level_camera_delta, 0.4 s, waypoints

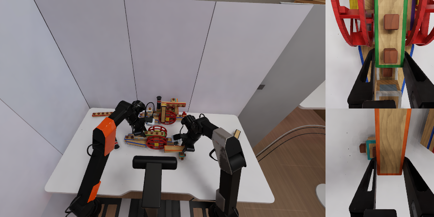R 147 735 387, -25 97 0, -6 -1 100, 31. L -81 708 464, 40 92 -1, -3 0 -100, 31. Camera 808, 3 72 70, 100 -4 0

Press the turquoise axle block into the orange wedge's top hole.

R498505499500500500469 L500503500499500501469
